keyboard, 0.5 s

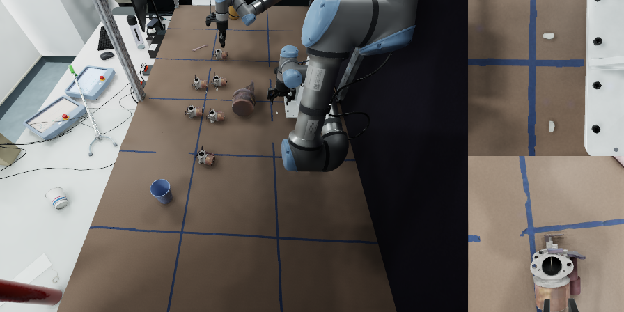R -83 921 1534, 0 100 0, 15 0 99, 21. L 238 934 980, 0 100 0, 100 0 -5, 78. Camera 1017, -1 83 56, 100 1 0

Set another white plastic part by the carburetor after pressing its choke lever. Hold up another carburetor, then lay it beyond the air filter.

R> d2 f26 w1 q1 z67 L> a2 f22 w3 e2 x58
